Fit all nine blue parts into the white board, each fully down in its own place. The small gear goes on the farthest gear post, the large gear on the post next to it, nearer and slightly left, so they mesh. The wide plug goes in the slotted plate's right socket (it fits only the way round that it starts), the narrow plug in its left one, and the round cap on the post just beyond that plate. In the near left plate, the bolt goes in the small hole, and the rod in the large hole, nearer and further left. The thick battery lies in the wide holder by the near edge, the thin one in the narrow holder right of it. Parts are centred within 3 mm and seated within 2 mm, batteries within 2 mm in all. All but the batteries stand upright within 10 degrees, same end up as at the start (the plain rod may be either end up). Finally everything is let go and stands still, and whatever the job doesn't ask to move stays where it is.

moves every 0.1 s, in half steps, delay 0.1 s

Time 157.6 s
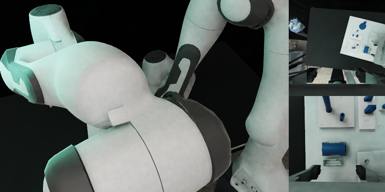C546 R511727444500600500478500598073e561582414 L442660398498600501588501548078e498578296

R621510512
R582518503
R552522498500494500500
R528522494500492500500
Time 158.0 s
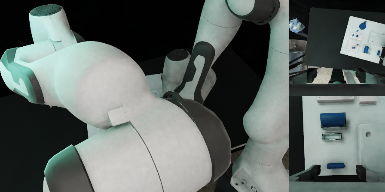C546 R525729446500600500480499598073e566580415 L442660398498600501588501548078e498578296

R514522493498492499500
R508516491498494499500
R505510492
R504506498
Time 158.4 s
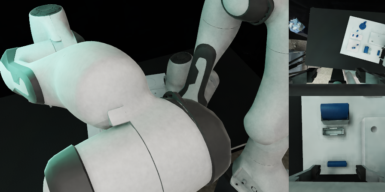C546 R526731446500600500478500598073e564582417 L442660398498600501588501548078e498578296

R504504501
R504504501
R504504501
R503504499
